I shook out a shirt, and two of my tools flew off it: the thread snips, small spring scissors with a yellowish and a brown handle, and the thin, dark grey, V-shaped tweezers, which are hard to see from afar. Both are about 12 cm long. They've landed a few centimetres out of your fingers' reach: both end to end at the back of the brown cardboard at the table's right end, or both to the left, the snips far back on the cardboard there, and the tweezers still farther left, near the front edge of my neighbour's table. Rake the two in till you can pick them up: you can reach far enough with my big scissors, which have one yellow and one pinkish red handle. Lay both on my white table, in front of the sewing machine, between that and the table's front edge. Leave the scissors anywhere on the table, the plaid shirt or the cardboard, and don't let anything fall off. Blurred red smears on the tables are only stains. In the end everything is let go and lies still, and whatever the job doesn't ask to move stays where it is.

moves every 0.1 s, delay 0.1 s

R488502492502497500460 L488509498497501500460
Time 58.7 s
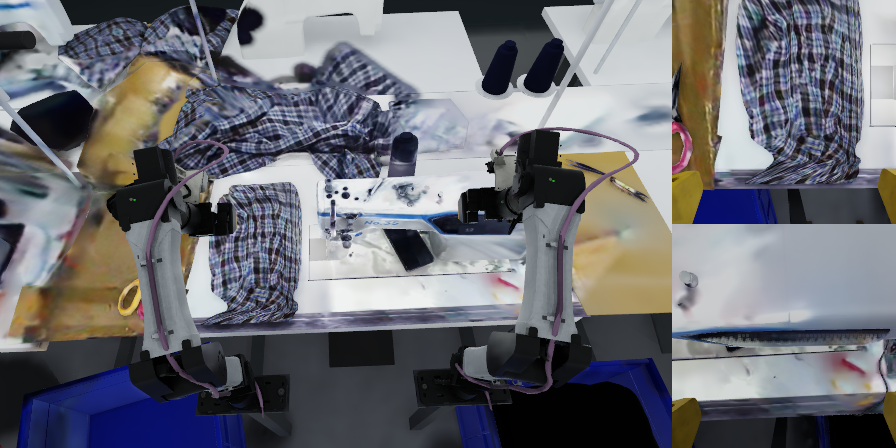C558 R583671368498590544600501502095 L433671362500589545600497505095

R476503484505493501460 L476518496494502501460
R465503476508491501467 L467526495491504501467
R474496482508494501486 L477522496493505500487
R474496485509494502493 L479522497493507499494
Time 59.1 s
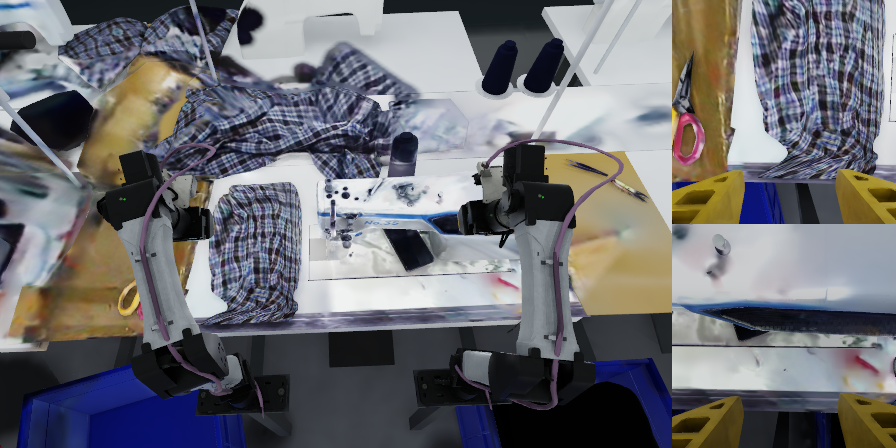C558 R575674362494589546599501511046 L425676361498592539600499507046

R473500487508494502500 L477522496493508499500
R465506482508491502500 L469526495492507500500
R475501487508494502500 L479522496493507499500
R476500490508495502500 L479522496494508499500
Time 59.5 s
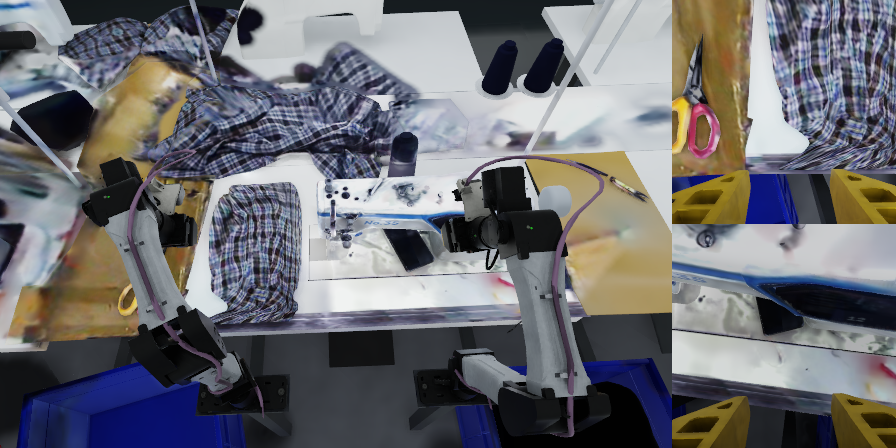C558 R563675355486585551597502524042 L415684359500595530600499504043

R473503492508493502500 L476521496494508500500
R464509488507490502500 L469527494492507500500
R475505492506494503500 L478522496493506499500
R478503496507495503500 L477523495493506500500
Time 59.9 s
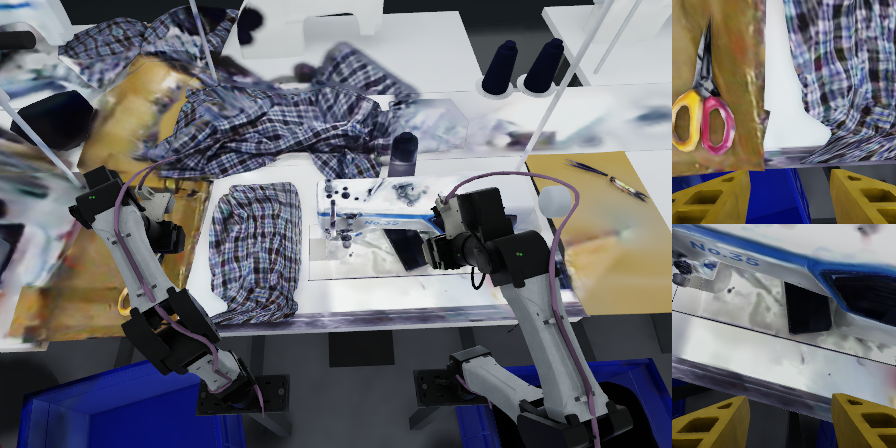C558 R553678350479583552593501536042 L406691358501597524600499500043

R476505498507494503500 L474523494492506500500
R467511495506489503500 L466527492491506501500
R476506498505492503500 L474521493492505500500
R477505500506493504500 L473518494493506501500
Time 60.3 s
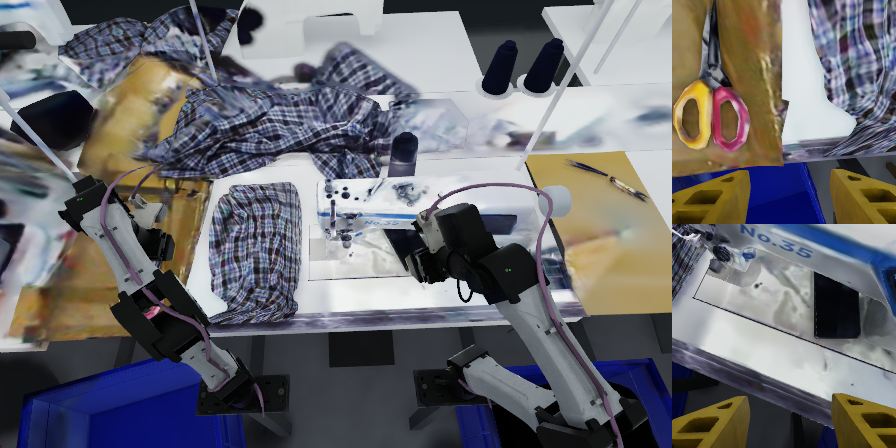C558 R545683347472581551588502547042 L398699357502599515600498496043

R473505500507492504500 L471516495494506502500
R466510496506488504500 L465520494492506502500
R475505499506492504500 L473517495493504501500
R475504501506492504500 L474519494493505501500
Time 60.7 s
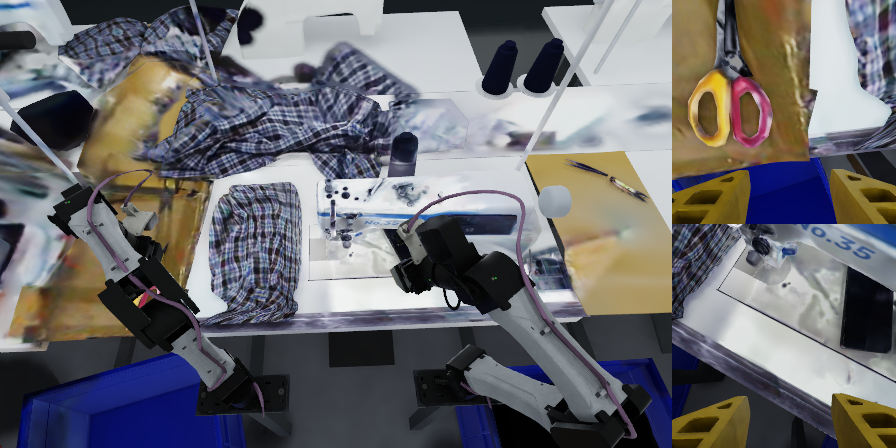C558 R537687345465580549583502556042 L390705356502600509600499493043

R472504500506491505500 L472519494494505501500
R465508496506487505500 L467524493493505501500
R474505499505491504500 L474519494494504501500
R471506498505490505500 L480521495495504501500
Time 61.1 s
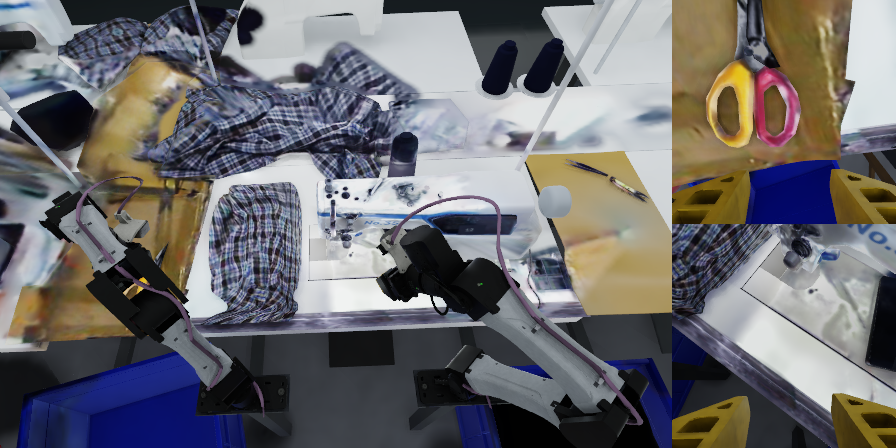C558 R529691343459578547576501565042 L381712354501600503599499490043

R468506498506489505500 L484519496497503501500
R466509496505487505500 L484521497498502500500
R471506498505489504500 L487521495497501499500
R481498501505493504500 L491522495497501498500
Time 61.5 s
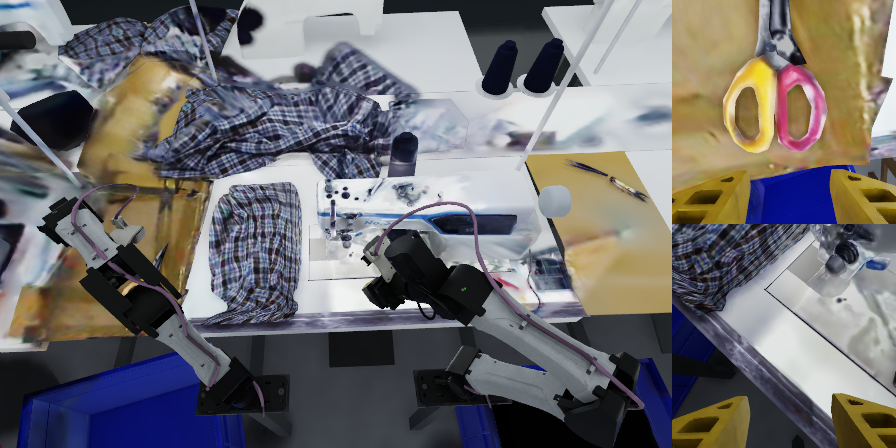C558 R521696342452576543568501573042 L374718354498600501599502488043

R487494502504496504500 L495521495498501498500
R492494502503498504500 L497520495498501497500
R494496501502498503500 L497519495498501497500
R495497500502498502500 L497517495498501497500
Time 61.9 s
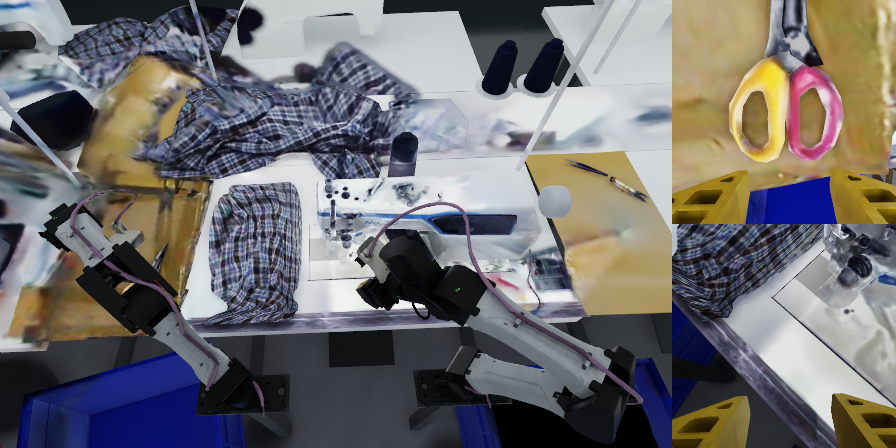C558 R519695342450575544566500575042 L372722355498600501599502487043

R495497500502498502500 L499516495498501497500
R496498500 L500516494498500497500
R498499500 L500516494498500497500
L501515494498500497500
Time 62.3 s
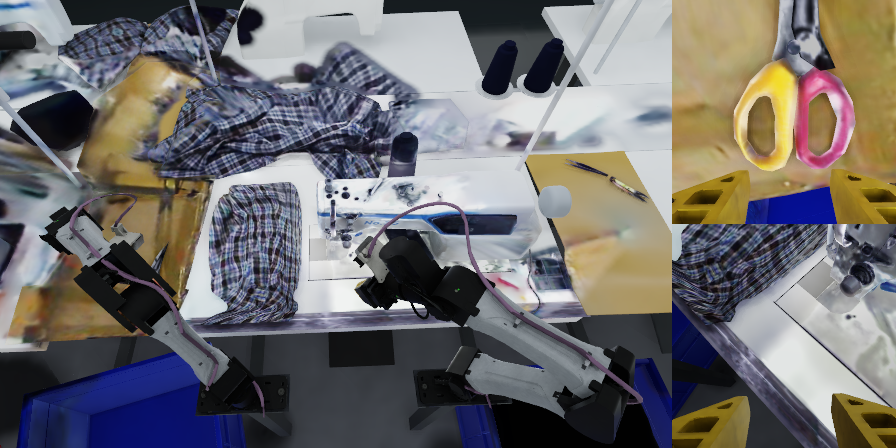C558 R518695342449573544566500576042 L371725355497600501599503487043

L502512495498500497500
L503509494497500496500
L503507494497500496500
L503507494497500496500
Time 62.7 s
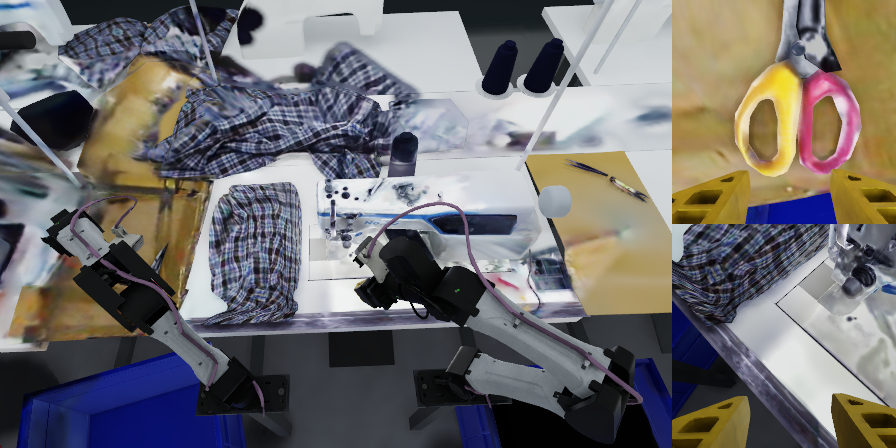C558 R517694342448573544565500576042 L370727355497600501599503487043

L503505494498500497500
L503503495498500497500
L503502496
L504502497
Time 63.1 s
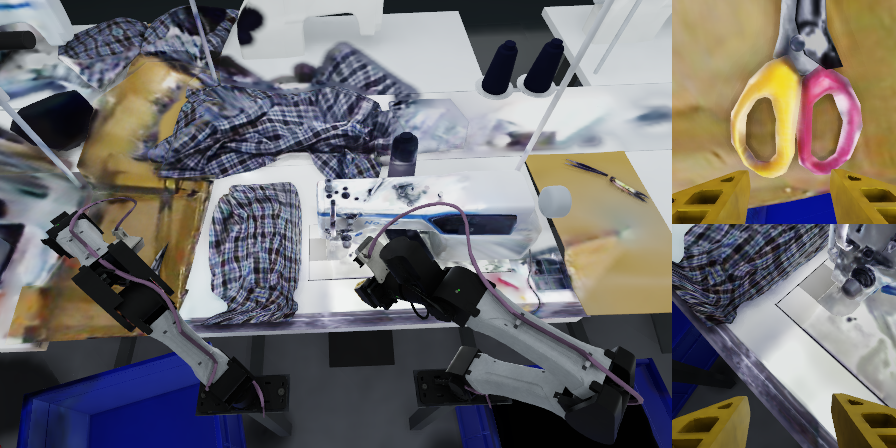C558 R517694342448573545565500576042 L370728354499600500599501487043

L502501499
hold
hold
hold
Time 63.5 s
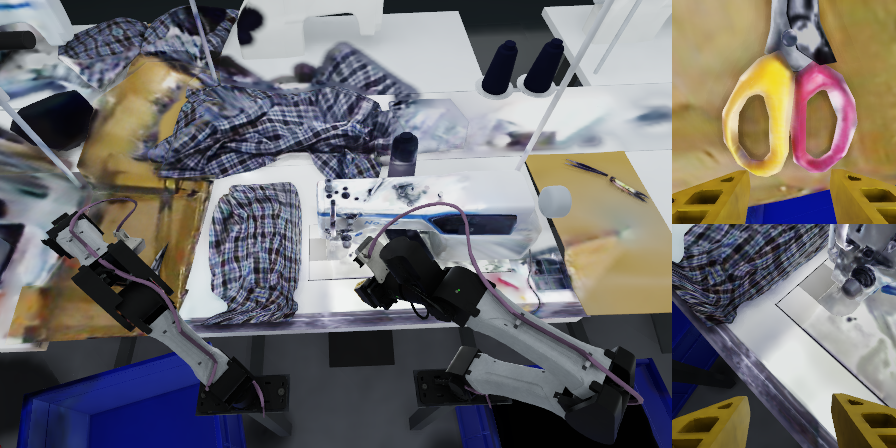C558 R517694342448573545565500576042 L371728353500600498599499487043

hold
L499512498500503500500
L499523496500505500500
L499523496500504500500
L498523497501503501500
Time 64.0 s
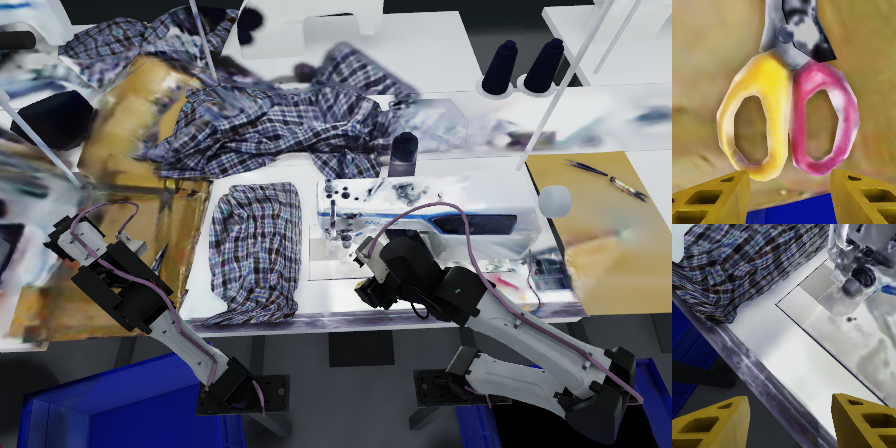C558 R517694342448573545565500576042 L372733351502600497599497484043

L495519500502502502500
L496517501502501502500
L496516502
L497513503
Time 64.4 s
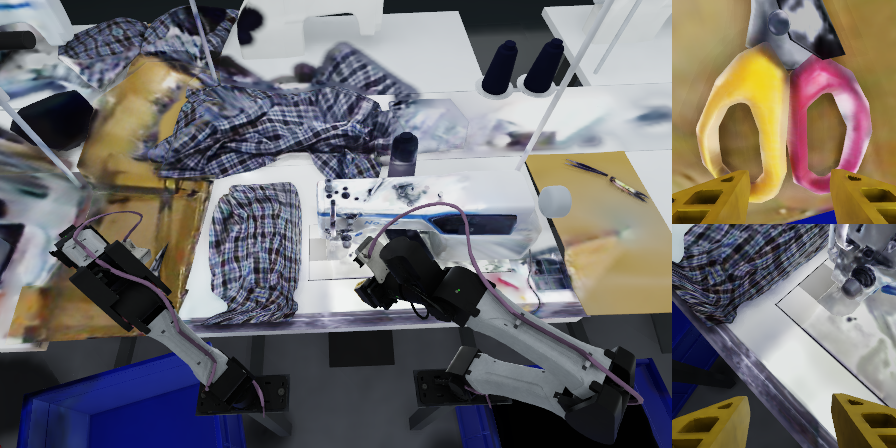C558 R517694342448573545565500576042 L372737351502600497599498483043

L498511502
L499508502
L499507502
L500509501
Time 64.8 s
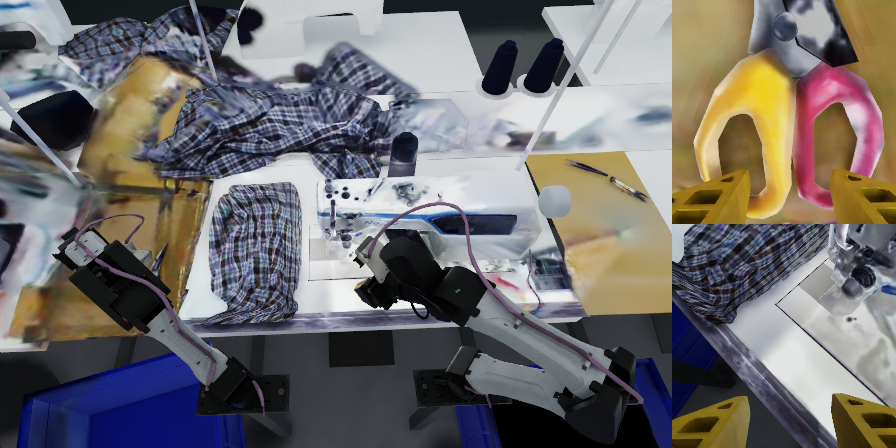C558 R517694342448573545565500576042 L371739351501600498599499483043

L500510501
L501512500
L500512501
L500512501
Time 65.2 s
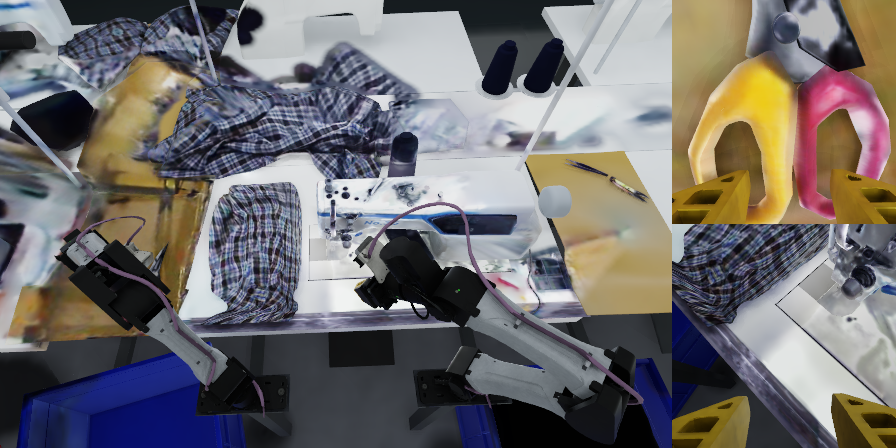C558 R517694342448573545565500576042 L371742351501600498599499483043

L500512501
L500509501
L500507501
L499505502
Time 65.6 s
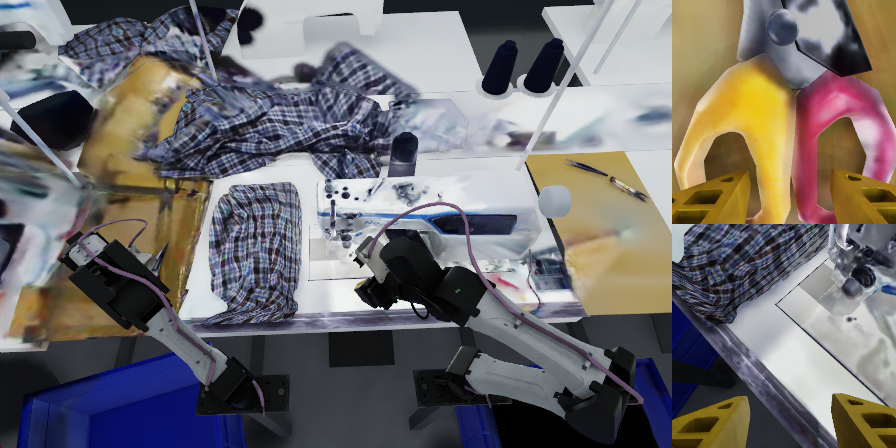C558 R517694342448573545565500576042 L371744351501600498599498483043

L499505502
L499505502
L499505502
L500505501
L500504501
L500502501
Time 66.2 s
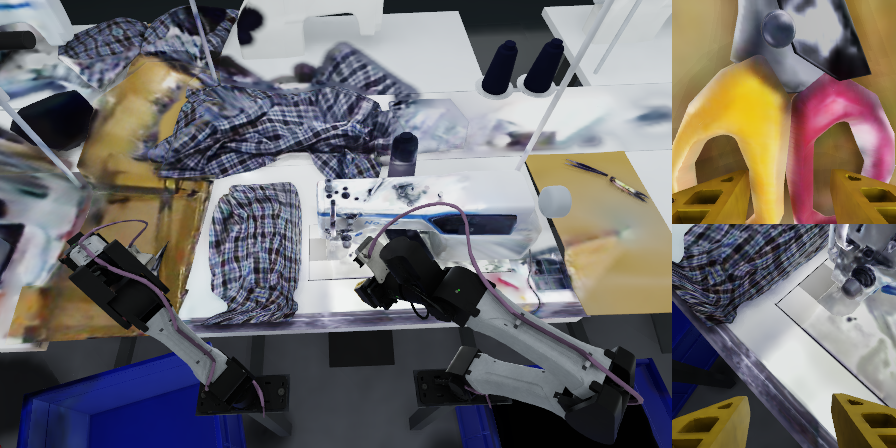C558 R517694342448573545565500576042 L371744351501600498599499483043

L501502500
L502502500
L502502500
L501502500
L501501500
L501501500
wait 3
L501501500500500500460
L501501500500500500460
L503501499499500499469
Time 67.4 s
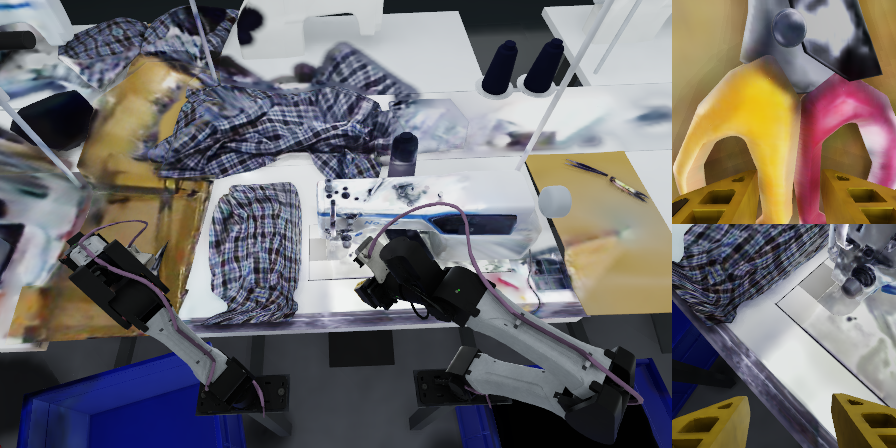C558 R517694342448573544565500576042 L370745352499600499599501483033

L503501499499500499469
L503501499499500499469
L503501498
L503501498
L503501498
L503501498
L503501498
L502501498
L503501498
L503501498
L503501498
L503501498
L503501498
L503501498
L503501498
L504489498500498499490
L506477498500496499490
L510467498500494499490
L514456498500491499490
L525454499500485500490
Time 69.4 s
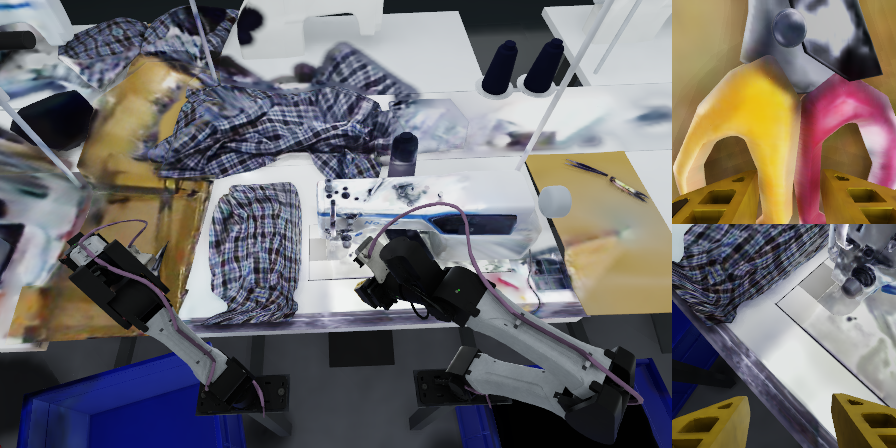C558 R517694342448573544565500576042 L372744350502600498599498486033

L532453503502480503490
L526459505503482505490
L531468503503479504490
L532475502503476504490
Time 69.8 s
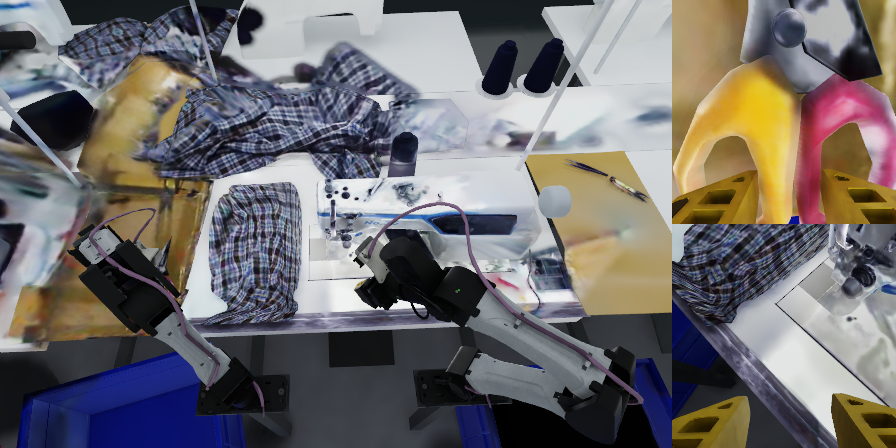C558 R517694342448573544565500576042 L383737351504600496600496501033

L526478501503479504490
L525476505504477506490
L527476508505475507490
L522478507504479507490
